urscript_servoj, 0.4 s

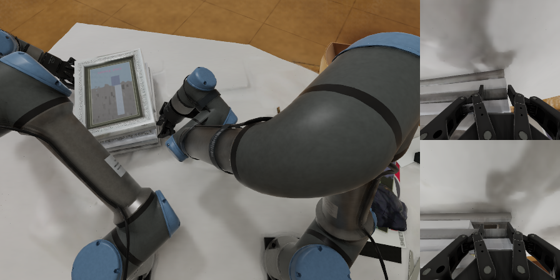R joints -44 -119 -113 -16 119 129, 437 199 56, -12 57 -81, -98 -21 -1, 50. L joints -45 -145 -52 -107 61 -37, 666 539 55, 0 -69 -72, 100 -1 0, 51. Camera 79 -5 754, 42 1 -91, 2 -100 0
servoj([-0.7698, -2.0780, -1.9775, -0.2707, 2.0763, 2.2434]) # right
rq_move(109) # right
servoj([-0.7919, -2.5304, -0.9050, -1.8671, 1.0704, -0.6392]) # left
rq_move(106) # left

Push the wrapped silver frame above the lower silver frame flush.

servoj([-0.7844, -2.0678, -1.9861, -0.2786, 2.0823, 2.2271]) # right
servoj([-0.7888, -2.5466, -0.8598, -1.8989, 1.0736, -0.6372]) # left
rq_move(108) # left
